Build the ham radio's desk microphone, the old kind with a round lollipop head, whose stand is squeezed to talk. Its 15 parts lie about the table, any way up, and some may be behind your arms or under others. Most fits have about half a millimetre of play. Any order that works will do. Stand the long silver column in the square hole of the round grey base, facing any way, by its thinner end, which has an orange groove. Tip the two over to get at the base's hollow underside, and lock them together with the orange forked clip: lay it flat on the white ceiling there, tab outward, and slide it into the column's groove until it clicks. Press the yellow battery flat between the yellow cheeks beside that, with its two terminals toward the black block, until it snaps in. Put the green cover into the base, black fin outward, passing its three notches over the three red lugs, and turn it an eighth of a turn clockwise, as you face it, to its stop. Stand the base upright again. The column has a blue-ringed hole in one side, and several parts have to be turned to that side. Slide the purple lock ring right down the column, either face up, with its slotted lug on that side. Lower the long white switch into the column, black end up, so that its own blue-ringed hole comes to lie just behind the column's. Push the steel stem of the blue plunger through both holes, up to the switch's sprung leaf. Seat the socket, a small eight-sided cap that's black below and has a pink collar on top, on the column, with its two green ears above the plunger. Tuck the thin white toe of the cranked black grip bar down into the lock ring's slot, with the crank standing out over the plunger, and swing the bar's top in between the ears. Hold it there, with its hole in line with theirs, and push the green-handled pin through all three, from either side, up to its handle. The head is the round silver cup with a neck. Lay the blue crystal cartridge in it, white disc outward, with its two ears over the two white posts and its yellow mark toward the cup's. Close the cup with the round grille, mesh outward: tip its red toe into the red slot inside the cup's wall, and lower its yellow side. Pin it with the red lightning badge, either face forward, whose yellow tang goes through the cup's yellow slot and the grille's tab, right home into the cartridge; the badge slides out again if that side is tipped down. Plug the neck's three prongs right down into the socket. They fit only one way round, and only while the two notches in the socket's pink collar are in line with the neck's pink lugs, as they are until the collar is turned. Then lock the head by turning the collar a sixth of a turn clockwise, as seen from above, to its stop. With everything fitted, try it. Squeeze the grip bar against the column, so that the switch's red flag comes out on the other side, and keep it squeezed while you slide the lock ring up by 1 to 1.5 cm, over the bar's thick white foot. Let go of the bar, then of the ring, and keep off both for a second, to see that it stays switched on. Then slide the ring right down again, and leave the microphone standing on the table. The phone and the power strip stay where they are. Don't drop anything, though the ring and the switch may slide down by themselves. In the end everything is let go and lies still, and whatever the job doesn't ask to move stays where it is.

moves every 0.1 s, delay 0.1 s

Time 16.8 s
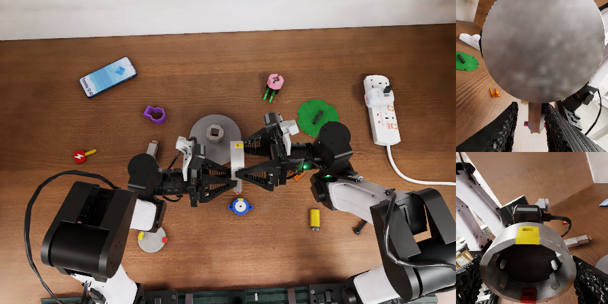C569 R503677314400500495496551586080 L503690308600500508506448415031

L484499489500503500500
L487498488500504500500
L489496488501504500500
L491494489502504499500
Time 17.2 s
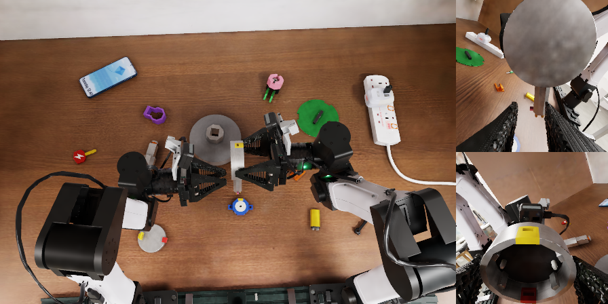C569 R503677314400500495496551586080 L499690308600500508507447416031

L491494489503504499500
L491496490501504499500
L493498490499504500500
L496498490498504500500
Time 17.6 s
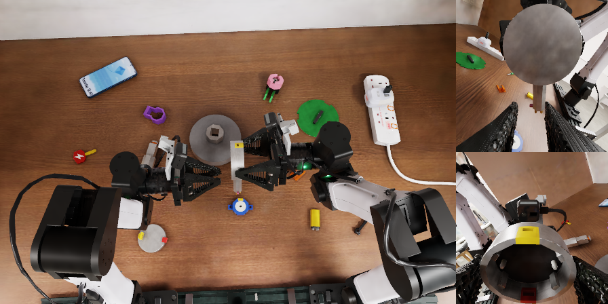C569 R503677314400500495496551586080 L496689308600499508507450414031

L498497490500504500500
L499494491502503500500
L499494492502503499500
L499493493503503499500
